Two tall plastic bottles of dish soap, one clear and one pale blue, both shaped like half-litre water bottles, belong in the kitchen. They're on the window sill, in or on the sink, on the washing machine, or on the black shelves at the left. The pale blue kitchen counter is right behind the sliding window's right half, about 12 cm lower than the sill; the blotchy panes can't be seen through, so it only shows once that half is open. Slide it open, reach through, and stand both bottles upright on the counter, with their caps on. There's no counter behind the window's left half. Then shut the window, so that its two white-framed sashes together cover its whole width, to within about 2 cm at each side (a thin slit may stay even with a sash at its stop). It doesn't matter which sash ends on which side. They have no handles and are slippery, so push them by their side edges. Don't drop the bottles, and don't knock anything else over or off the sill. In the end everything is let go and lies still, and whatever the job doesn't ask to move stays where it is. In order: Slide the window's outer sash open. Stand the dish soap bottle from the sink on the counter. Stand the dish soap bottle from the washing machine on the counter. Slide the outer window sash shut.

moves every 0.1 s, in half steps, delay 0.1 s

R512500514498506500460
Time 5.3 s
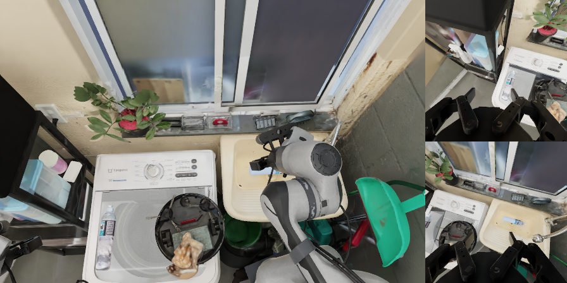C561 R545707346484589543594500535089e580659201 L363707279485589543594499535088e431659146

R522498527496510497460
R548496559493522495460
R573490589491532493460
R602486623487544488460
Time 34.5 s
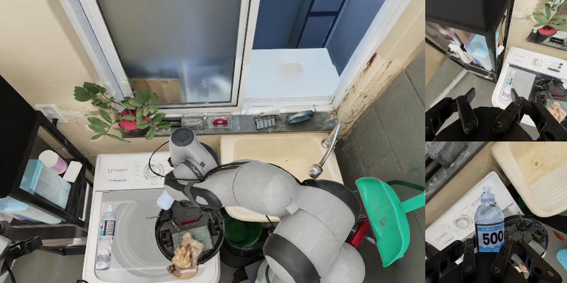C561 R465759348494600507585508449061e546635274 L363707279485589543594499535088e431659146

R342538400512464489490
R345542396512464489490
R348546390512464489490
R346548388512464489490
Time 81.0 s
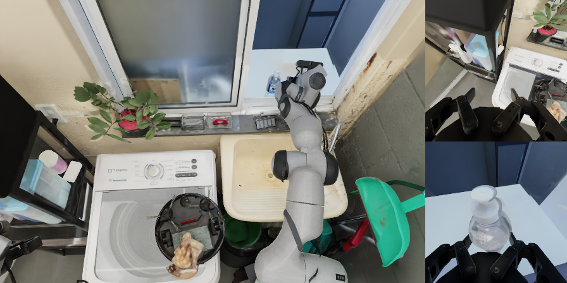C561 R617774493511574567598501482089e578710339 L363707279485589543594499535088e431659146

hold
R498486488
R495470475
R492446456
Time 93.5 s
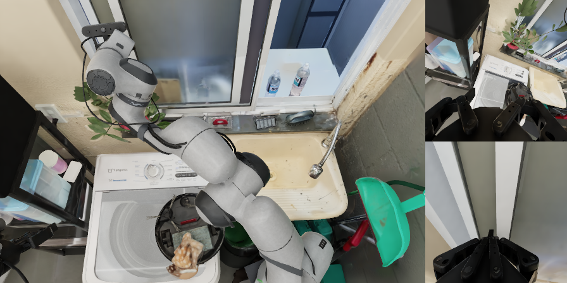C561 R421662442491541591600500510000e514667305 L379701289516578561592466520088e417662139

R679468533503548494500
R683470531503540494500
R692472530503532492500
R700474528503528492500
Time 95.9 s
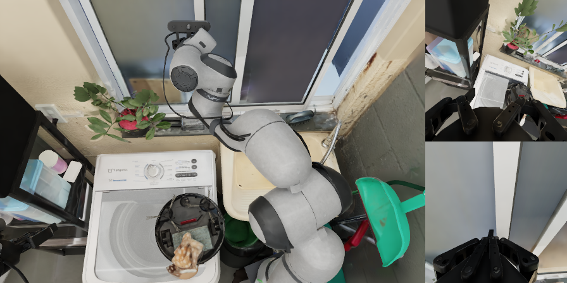C561 R487662444501541591600502498000e547638286 L379701289516578561592466520088e417662139

R702480512501518492500
R700480511501518492500
R700480511503516492500
R699480509503516492500
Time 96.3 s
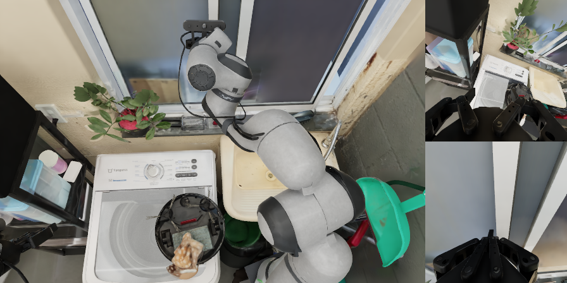C561 R497662445501541591600502498000e550636284 L379701289516578561592466520088e417662139

R692480510501516492500
R686478510501516490500
R679478508501516492500
R670478509501516492500
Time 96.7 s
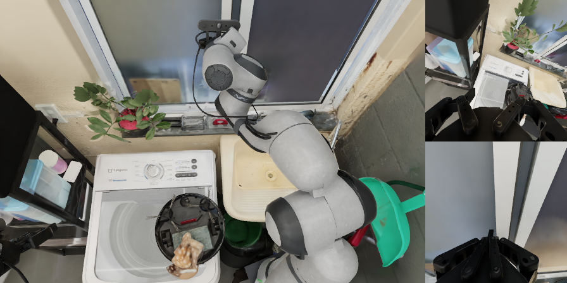C561 R507662445501541591600501498000e554635282 L379701289516578561592466520088e417662139

R660478508501516494500
R652478509501516494500
R638478507501516494500
R630478508501516494500
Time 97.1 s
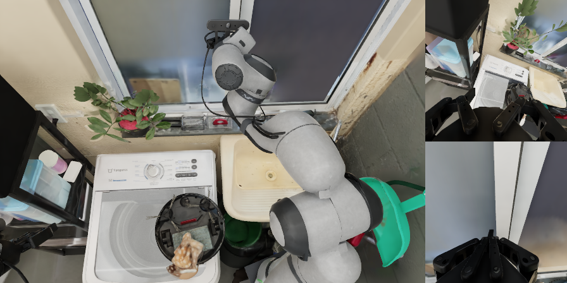C561 R513662445502541591600501497000e556635281 L379701289516578561592466520088e417662139

R622478507503516494500
R620478506503516494500
R620478506503516494500
R620478506503516494500
R620478506503516494500
R620478506503516494500
R604480506501514496500
R590482504501512496500
R563486501501508496500
R533492498500504498500
R515494496
R497498495500500500500
R494498485
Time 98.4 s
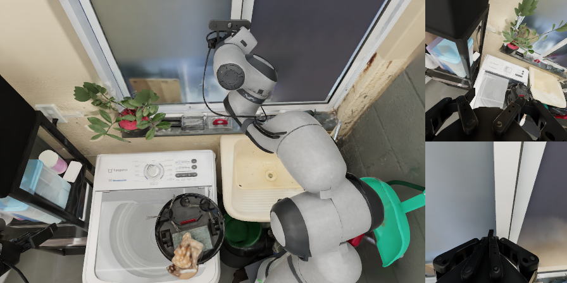C561 R513663445502541591600501497000e556635280 L379701289516578561592466520088e417662139

R491496475
R495492445
R497484419
R501480389
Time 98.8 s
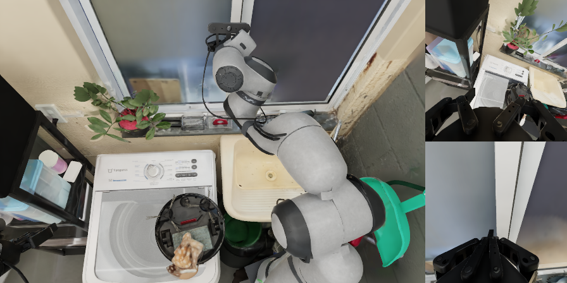C561 R513665440503543590600500497000e559634276 L379701289516578561592466520088e417662139

R506478372
R507480374
R508482384
R507486408
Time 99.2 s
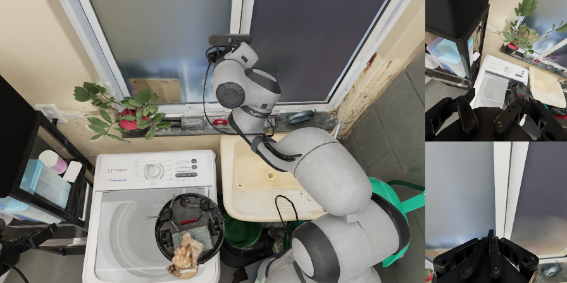C561 R514664425503543590600501497000e566632266 L379701289516578561592466520088e418662139

R506486430
R502486454
R500486474
R498484486
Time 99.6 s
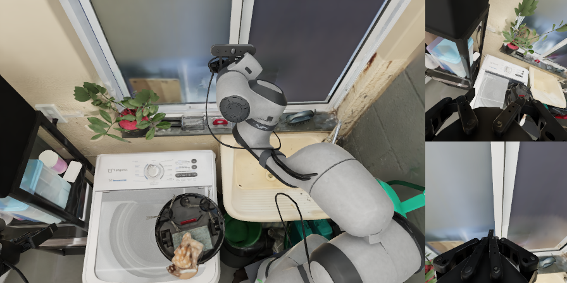C561 R515664419502543590600501497000e570632260 L379701289516578561592466520088e418662139

R495482491
R495480493
R495478493
R497480495
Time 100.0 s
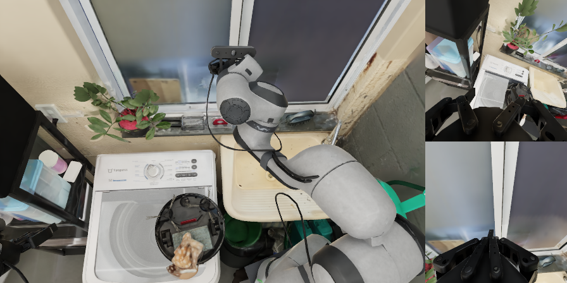C561 R514664418502543590600501497000e571632259 L379701289516578561592466520088e418662139

R498486498
R500492500
hold
hold
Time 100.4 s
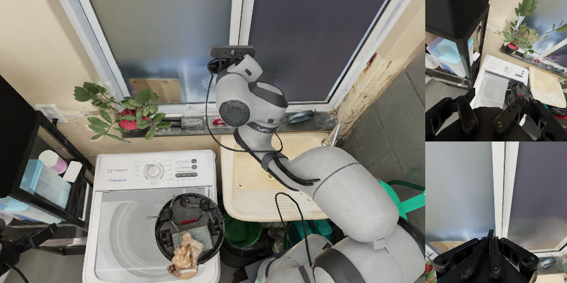C561 R514662417502541591600501497000e571632259 L379701289516578561592466520088e418662139

hold
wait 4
R500502502500500500540
R500502502500500500540
R500502502500500500540
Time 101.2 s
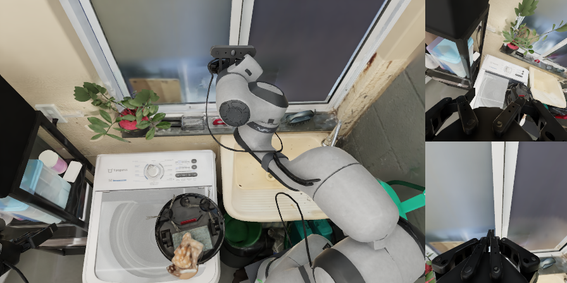C561 R514662418502541591600501497017e571632259 L379701289516578561592466520088e418662139

R500502502500500500540
R500502502500500500540
R498502502500500500540
R498502502500500500540
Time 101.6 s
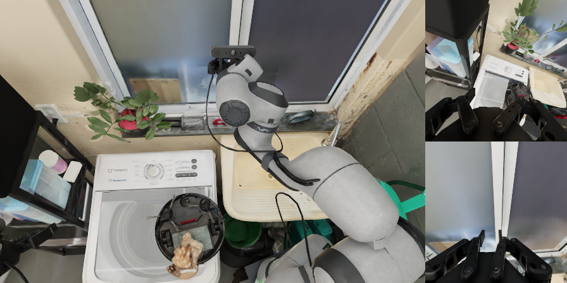C561 R514662418502541591600501497047e571632259 L379701289516578561592466520088e418662139

R498500502500500500540
R500500502500500500533
R500498502500500500525
R500498500500500500516
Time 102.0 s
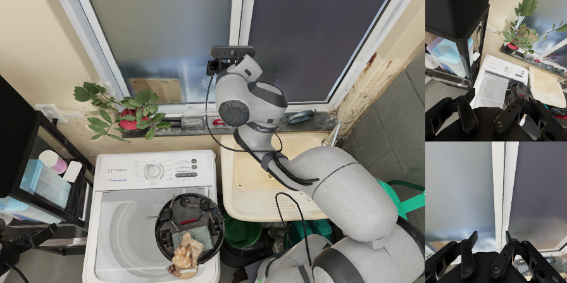C561 R514662418502541591600501497081e571632259 L379701289516578561592466520088e418662139

R500498500500500500507
hold
hold
hold
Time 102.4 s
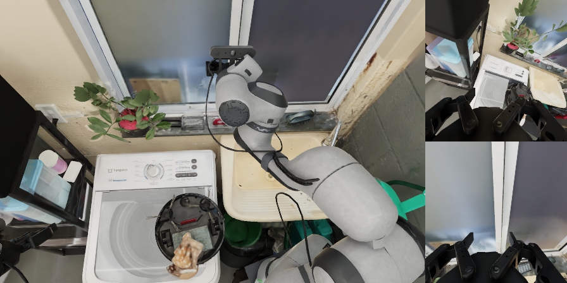C561 R514662418502541591600501497089e571632259 L379701289516578561592466520088e418662139

hold
hold
hold
hold
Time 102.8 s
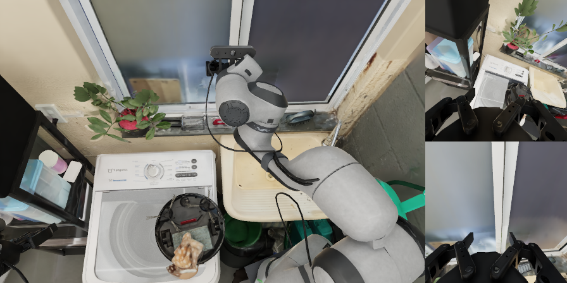C561 R514662418502541591600501497089e571632259 L379701289516578561592466520088e418662139

hold
hold
hold
hold
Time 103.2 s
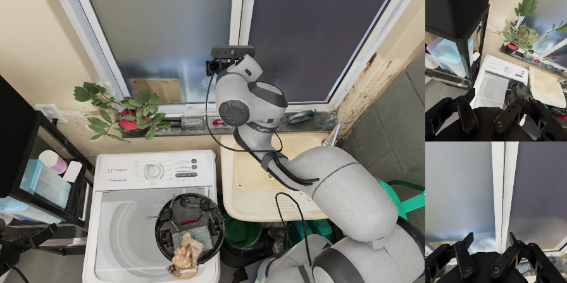C561 R514662418502541591600501497089e571632259 L379701289516578561592466520088e418662139

hold
hold
hold
hold
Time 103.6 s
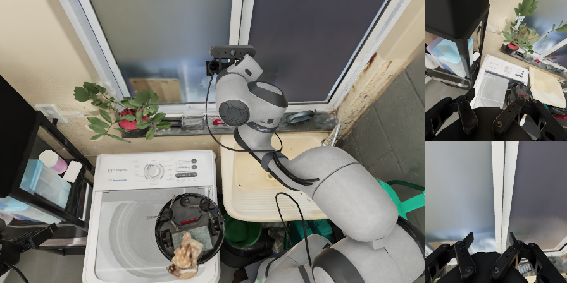C561 R514662418502541591600501497089e571632259 L379701289516578561592466520088e418662139

done
